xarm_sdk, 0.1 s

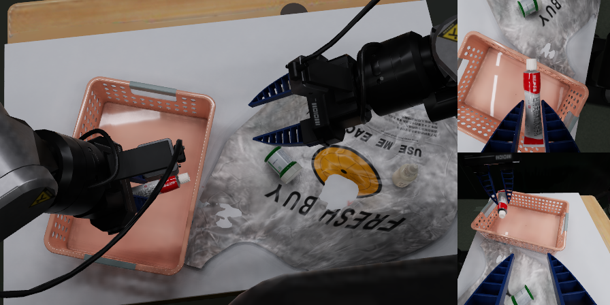R 392 -45 182, 0 84 -55, 100 0 0, 48. L 316 136 154, 7 -36 -93, -98 -18 0, 25. Camera 127 33 920, 29 -3 -96, -11 -99 0
right.set_servo_cartesian([392.3, -44.8, 182.4, -179.6, -56.6, 89.4])
right.set_gripper_position(397)
left.set_servo_cartesian([315.8, 136.0, 154.4, 179.9, -21.8, -79.4])
left.set_gripper_position(211)

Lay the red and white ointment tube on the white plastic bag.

right.set_servo_cartesian([392.3, -44.8, 185.6, -179.5, -56.7, 89.2])
right.set_gripper_position(389)
left.set_servo_cartesian([358.8, 87.6, 152.5, 180.1, -32.9, -84.6])
left.set_gripper_position(176)
